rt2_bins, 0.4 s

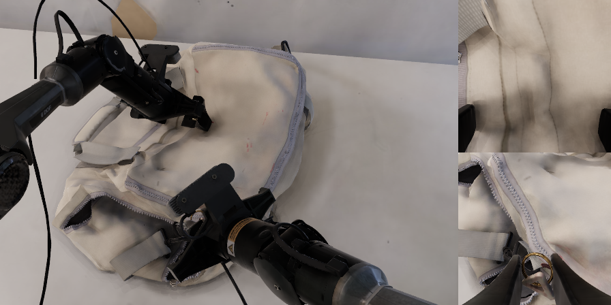R 286 42 132, 47 54 -70, 77 -64 2, 23. L 508 115 73, 25 -43 -87, -33 -88 35, 94. Camera 0 -37 730, 56 8 -82, 13 -99 0

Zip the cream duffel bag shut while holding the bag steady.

0 138 178 136 159 103 138 255 128 128 128 127 128 128 9
